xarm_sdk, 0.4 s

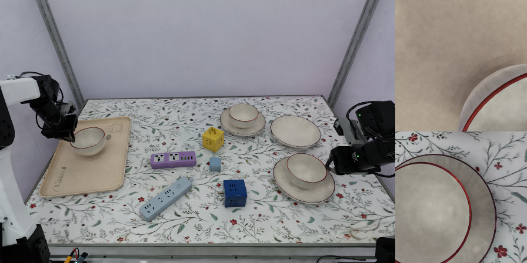R 248 -353 122, 47 13 -87, 9 -99 -10, 44. L 417 475 74, 20 -5 -98, 13 -99 8, 4. Camera -199 12 654, 75 3 -66, 1 -100 -2
right.set_servo_cartesian([248.0, -353.5, 122.2, -173.7, -28.5, 1.9])
right.set_gripper_position(402)
left.set_servo_cartesian([417.4, 475.4, 73.9, 175.4, -10.9, 8.1])
left.set_gripper_position(34)

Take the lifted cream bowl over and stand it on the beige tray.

right.set_gripper_position(401)
left.set_servo_cartesian([421.8, 476.9, 60.3, 175.7, -12.1, 7.7])
left.set_gripper_position(0)
